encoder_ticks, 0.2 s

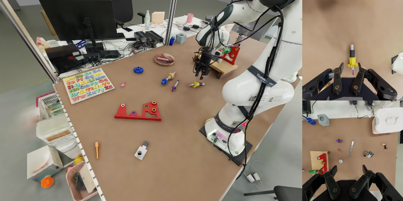R joints 0 1 3 -83 -1 86 7, 557 -487 485, 0 -4 -100, -4 -100 4, 88. L joints -37 9 0 -137 6 130 69, 344 285 78, -19 23 -96, -91 32 26, 55. Camera 4 1086 669, 47 -45 -76, -62 -78 7
2053,2057,2080,1102,2032,3022,2132,88,1625,2155,2047,488,2120,3524,2835,55

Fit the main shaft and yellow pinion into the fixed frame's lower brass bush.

2053,2057,2080,1102,2032,3022,2132,88,1624,2148,2046,475,2127,3538,2830,55
